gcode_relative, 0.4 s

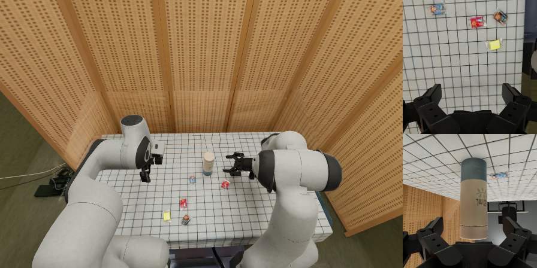R 481 -128 139, 25 91 -34, -96 26 -1, 85. L 328 247 296, -2 -2 -100, -100 -1 2, 85. Camera -113 37 1080, 65 -2 -76, 1 -100 3

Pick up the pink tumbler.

T1 G91 G1 X3.8 Y8.6 Z-10.5 A3.9 B-0.6 C-0.9 S85.0
